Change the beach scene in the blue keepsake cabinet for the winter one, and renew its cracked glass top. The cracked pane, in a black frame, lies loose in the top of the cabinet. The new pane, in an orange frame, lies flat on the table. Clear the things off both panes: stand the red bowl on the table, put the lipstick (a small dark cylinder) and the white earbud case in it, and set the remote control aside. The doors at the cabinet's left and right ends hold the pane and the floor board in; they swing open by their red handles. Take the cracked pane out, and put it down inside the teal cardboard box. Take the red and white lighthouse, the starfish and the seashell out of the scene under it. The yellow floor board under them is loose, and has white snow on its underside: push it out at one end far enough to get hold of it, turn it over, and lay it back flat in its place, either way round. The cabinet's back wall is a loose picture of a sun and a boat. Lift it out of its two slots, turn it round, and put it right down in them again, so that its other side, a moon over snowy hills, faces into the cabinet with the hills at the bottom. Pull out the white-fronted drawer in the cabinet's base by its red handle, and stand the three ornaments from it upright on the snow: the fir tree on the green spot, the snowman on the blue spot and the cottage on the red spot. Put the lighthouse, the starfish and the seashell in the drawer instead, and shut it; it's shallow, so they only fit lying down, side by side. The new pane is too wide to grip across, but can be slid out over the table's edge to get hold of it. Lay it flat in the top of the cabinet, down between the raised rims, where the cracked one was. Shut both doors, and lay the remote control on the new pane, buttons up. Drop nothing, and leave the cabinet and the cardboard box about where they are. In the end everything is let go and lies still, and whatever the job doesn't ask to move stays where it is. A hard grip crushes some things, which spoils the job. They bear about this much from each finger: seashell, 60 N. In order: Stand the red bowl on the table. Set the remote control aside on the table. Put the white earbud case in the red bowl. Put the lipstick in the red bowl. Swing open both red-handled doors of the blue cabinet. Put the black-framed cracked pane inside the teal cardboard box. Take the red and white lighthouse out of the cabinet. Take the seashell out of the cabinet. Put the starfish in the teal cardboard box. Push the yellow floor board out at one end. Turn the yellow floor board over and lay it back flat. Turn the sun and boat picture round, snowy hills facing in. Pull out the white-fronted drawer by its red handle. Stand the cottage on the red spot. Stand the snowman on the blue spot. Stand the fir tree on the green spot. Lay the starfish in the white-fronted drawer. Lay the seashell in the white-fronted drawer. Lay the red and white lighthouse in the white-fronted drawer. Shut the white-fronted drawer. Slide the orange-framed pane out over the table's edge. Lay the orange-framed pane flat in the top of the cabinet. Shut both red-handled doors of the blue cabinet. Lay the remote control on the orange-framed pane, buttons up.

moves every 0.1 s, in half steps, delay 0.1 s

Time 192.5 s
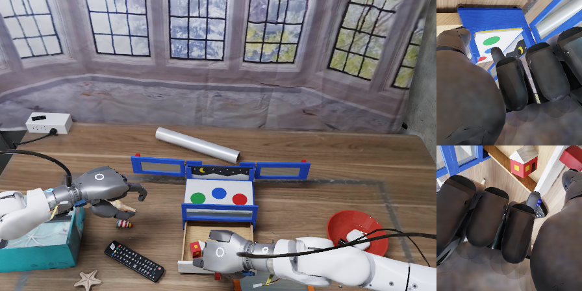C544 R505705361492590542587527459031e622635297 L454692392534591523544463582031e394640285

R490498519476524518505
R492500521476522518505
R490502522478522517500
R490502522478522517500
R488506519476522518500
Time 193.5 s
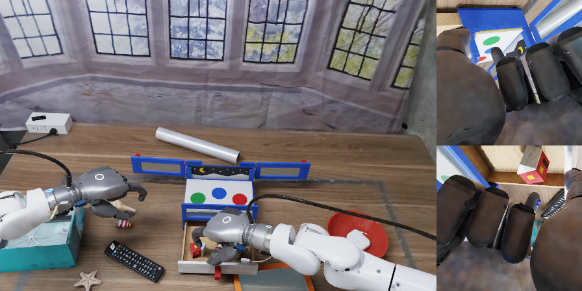C544 R499707370472596507555522419035e617642298 L454692392534591523544463582031e394640285

R489508523476520518500
R489508523475520517500
R492504518487512509500
R493502517490510509500e488518495
R491502514485512510500e488520495
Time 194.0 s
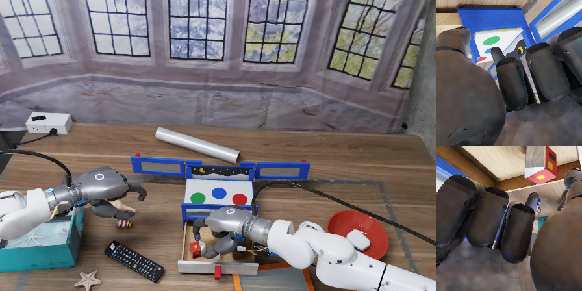C544 R497708375458591494538512408035e613647298 L454692392534591523544463582031e394640285

R494504514485514510500
R495500510491508508500
R494500511491508508500
R492498515487510509500
R492500515487510509500
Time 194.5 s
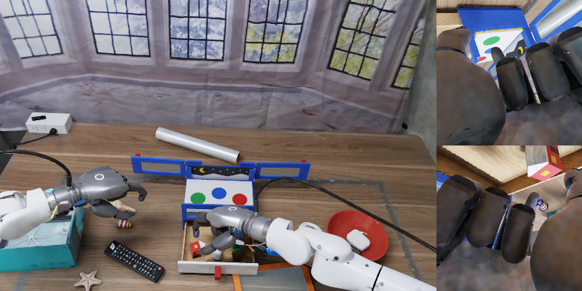C544 R496709377451587488530504405035e611650298 L454692392534591523544463582031e394640285

R496500511494506505500
R498500504
hold
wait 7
R500514503
R500528503
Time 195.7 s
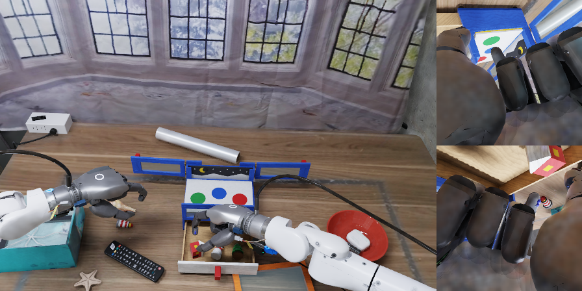C544 R495709379448584487526501403035e609651298 L454692392534591523544463582031e394640285

R500536500
R502542496
R506546492495500497500
R500500500500500500500
R500500500
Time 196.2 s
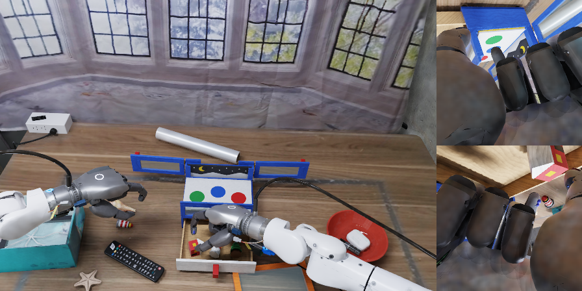C544 R494710380446584488526503404035e608652298 L454692392534591523544463582031e394640285

R501498501
R500494497
R500496497
hold
hold
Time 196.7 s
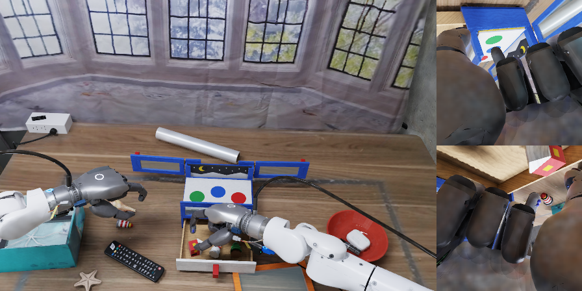C544 R493709380446584488526503404035e608652298 L454692392534591523544463582031e394640285

hold
R503500500498508489500
R503500500496516480500
R493504495498512486500
R488516492498506491500
R495528494498504494500
R495526497
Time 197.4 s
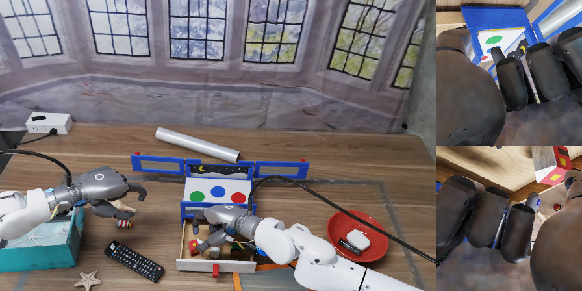C544 R494712380455589491517498401035e607653299 L454692392534591523544463582031e394640285

R499522499
R499516496
R497514497
R496514498
R497518497
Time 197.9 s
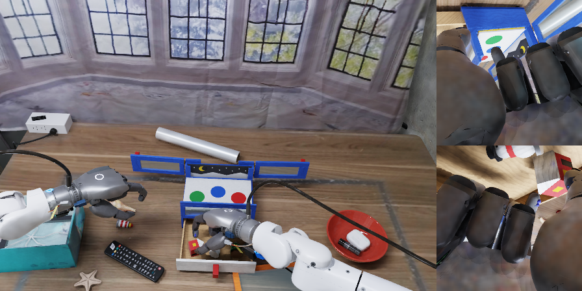C544 R494716381456589491516498401035e605654299 L454692392534591523544463582031e394640285

R499518496
R497516497
R497510497499498501495
R497504497500498500495
R499502499500500500489
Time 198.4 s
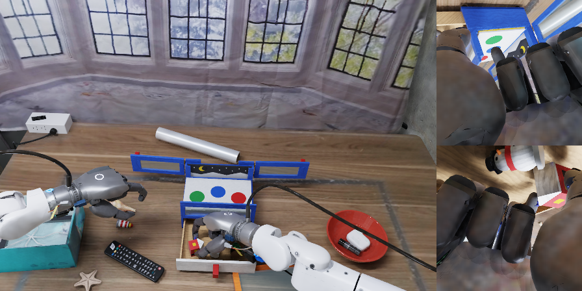C544 R494719380456589491517498401034e604655298 L454692392534591523544463582031e394640285

R499500499500500500489
R497500497501500501489
R497500497501500501495
R497502497500500500495
R499500499500500500495
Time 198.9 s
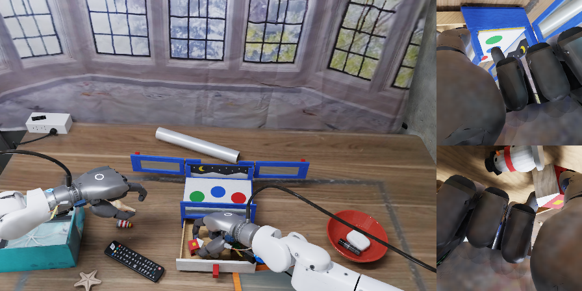C544 R494719380455589491516498401027e605655298 L454692392534591523544463582031e394640285

R499500499500500500505
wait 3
R500476500
R500454500
R502430509506494498500
R506416516512488492500
R510424523519482486500
